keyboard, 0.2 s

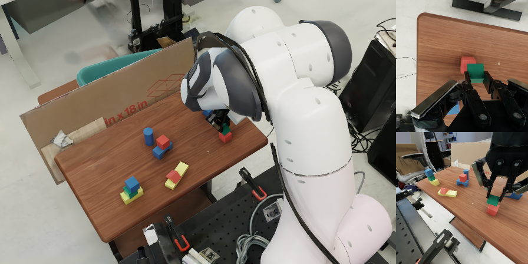R 79 1073 807, 0 100 0, -71 0 -70, 29. Camera 1146, 0 81 59, 100 0 0

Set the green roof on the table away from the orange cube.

> a23 w4 x29
